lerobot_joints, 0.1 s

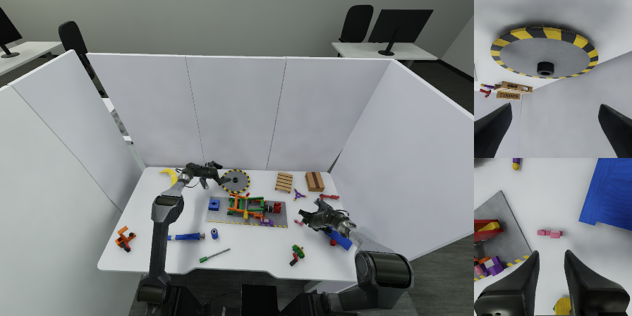R joints 0 91 -42 15 28 16, 310 -282 87, 33 14 -94, -44 -85 -28, 27. L joints -2 139 -112 -65 50 -85, 572 128 97, 41 -71 -57, 86 51 -3, 99. Camera -95 19 944, 68 4 -73, 5 -100 0
{"right_j1.pos": -0.1, "right_j2.pos": 90.6, "right_j3.pos": -42.0, "right_j4.pos": 15.3, "right_j5.pos": 28.4, "right_j6.pos": 16.0, "right_grip.pos": 28, "left_j1.pos": -2.2, "left_j2.pos": 139.4, "left_j3.pos": -112.0, "left_j4.pos": -65.1, "left_j5.pos": 50.4, "left_j6.pos": -85.5, "left_grip.pos": 99}

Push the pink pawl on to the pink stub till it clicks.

{"right_j1.pos": -1.0, "right_j2.pos": 90.3, "right_j3.pos": -41.0, "right_j4.pos": 15.6, "right_j5.pos": 26.8, "right_j6.pos": 19.2, "right_grip.pos": 28, "left_j1.pos": -2.2, "left_j2.pos": 139.4, "left_j3.pos": -112.0, "left_j4.pos": -65.1, "left_j5.pos": 50.4, "left_j6.pos": -85.5, "left_grip.pos": 100}
